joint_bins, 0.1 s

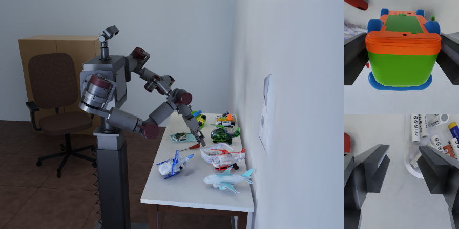R joints 154 -94 -104 -62 15 96 3, 505 -65 84, 38 24 -89, 53 -85 1, 31. L joints 38 61 -7 -129 -3 90 99, 435 169 151, 70 -35 -62, 45 90 0, 60. Camera 515 -1774 879, -10 93 -34, 99 11 0

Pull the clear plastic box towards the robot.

128 128 128 128 128 128 128 97 128 128 128 128 128 128 128 151
